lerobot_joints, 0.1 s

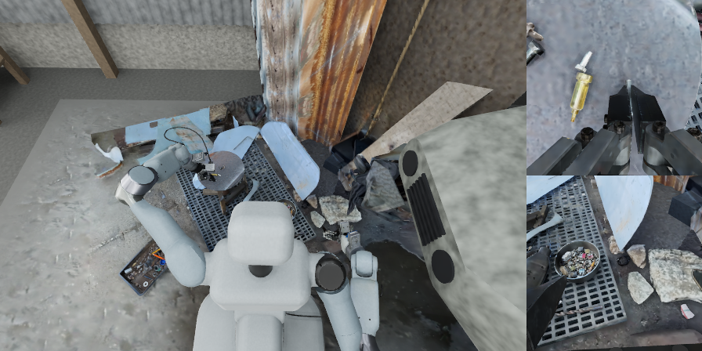R joints -121 69 71 135 27 -29 -30, 300 -338 358, 78 20 -58, 25 -97 0, 101. L joints -44 -47 116 -69 -61 -3 51, 556 266 313, 6 -42 -91, -99 -10 -2, 4. Camera -199 -7 1617, 52 0 -86, 1 -100 0
{"right_j1.pos": -121.0, "right_j2.pos": 69.3, "right_j3.pos": 70.5, "right_j4.pos": 134.9, "right_j5.pos": 27.2, "right_j6.pos": -28.6, "right_j7.pos": -29.9, "right_grip.pos": 100, "left_j1.pos": -44.5, "left_j2.pos": -46.8, "left_j3.pos": 115.9, "left_j4.pos": -69.3, "left_j5.pos": -60.8, "left_j6.pos": -2.6, "left_j7.pos": 51.3, "left_grip.pos": 4}

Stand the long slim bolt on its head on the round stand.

{"right_j1.pos": -121.0, "right_j2.pos": 69.3, "right_j3.pos": 70.5, "right_j4.pos": 134.9, "right_j5.pos": 27.2, "right_j6.pos": -28.6, "right_j7.pos": -29.9, "right_grip.pos": 100, "left_j1.pos": -44.4, "left_j2.pos": -47.2, "left_j3.pos": 115.9, "left_j4.pos": -69.1, "left_j5.pos": -60.5, "left_j6.pos": -2.6, "left_j7.pos": 51.3, "left_grip.pos": 14}
